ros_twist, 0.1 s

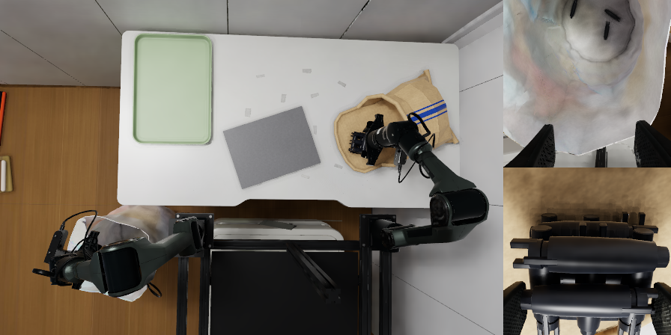R 292 -255 55, 0 3 -100, -98 18 1, 71. L -85 612 83, -10 10 -99, 96 -24 -13, 43. Camera 160 190 1116, 4 -6 -100, 2 -100 6

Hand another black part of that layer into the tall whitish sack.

right_twist: {linear: {x: 0.000, y: 0.000, z: 0.000}, angular: {x: 0.00, y: 0.00, z: 0.00}}
right_gripper: {position: 0.030}
left_twist: {linear: {x: 0.134, y: -0.035, z: 0.024}, angular: {x: -0.05, y: -0.08, z: -0.16}}
left_gripper: {position: 0.044}
